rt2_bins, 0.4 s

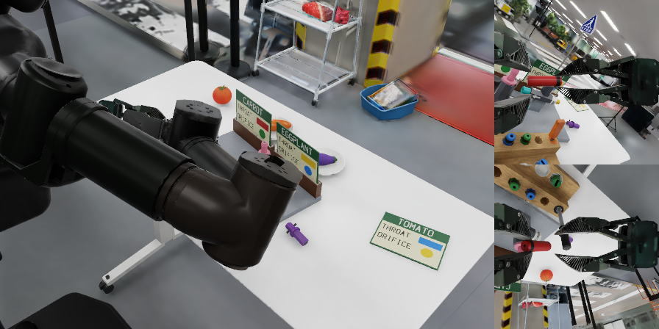R 353 -26 211, 43 71 -56, 56 28 78, 17. L 346 35 190, 61 -77 -16, -56 -28 -78, 34. Camera -183 -805 890, 53 56 -64, 73 -69 1

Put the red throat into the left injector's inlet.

0 128 128 128 128 128 128 255 134 120 127 128 128 128 163
